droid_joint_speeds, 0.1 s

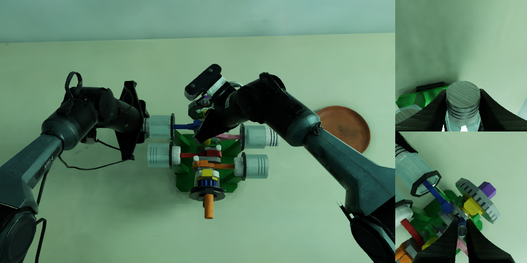R joints 35 113 -89 7 48 -14, 389 -20 160, 30 31 -90, 70 -72 -1, 10. L joints -18 107 -74 -13 42 -96, 394 137 121, 28 -25 -93, 96 -3 29, 40. Camera 18 12 855, 44 0 -90, -2 -100 -1

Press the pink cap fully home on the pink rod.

[0.01, 0.00, 0.00, -0.01, 0.00, 0.01, 1.00, 0.00, 0.00, 0.00, 0.00, 0.00, 0.00, 1.00]
